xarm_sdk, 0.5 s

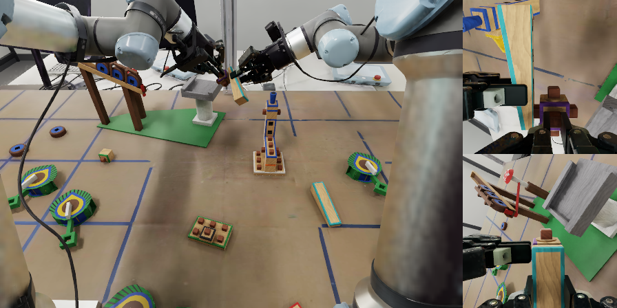R 660 -34 240, 4 85 -53, 38 -50 -78, 31. L 675 19 252, 39 -50 -78, 4 85 -52, 13. Camera -67 -31 587, 74 2 -67, 2 -100 -1
right.set_servo_cartesian([660.1, -34.4, 239.9, -124.2, -20.2, 10.5])
right.set_gripper_position(305)
left.set_servo_cartesian([675.0, 19.4, 252.3, -146.0, 20.7, -169.4])
left.set_gripper_position(128)

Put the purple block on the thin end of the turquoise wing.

right.set_servo_cartesian([660.1, -34.4, 239.8, -124.1, -20.1, 10.4])
right.set_gripper_position(3)
left.set_servo_cartesian([673.9, 13.2, 255.8, -146.0, 20.7, -169.4])
left.set_gripper_position(2)
